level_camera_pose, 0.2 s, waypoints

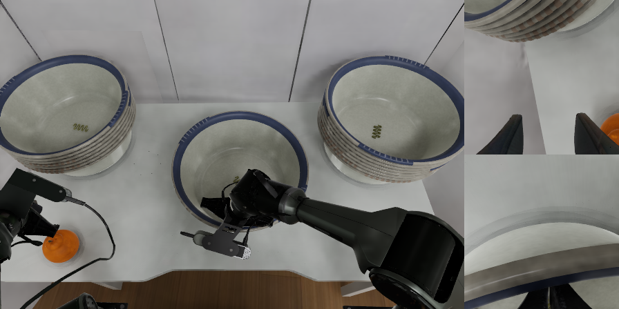R -3 694 233, -10 98 14, -96 -14 25, 0. L -431 555 223, -39 71 59, 78 60 -20, 32. Camera 804, -1 86 51, 100 1 0
R499673308490598514404486525000 L392639306461571559578560480032

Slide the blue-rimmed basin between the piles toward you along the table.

R499673300487598514403484519000 L393637310460563567568569476030
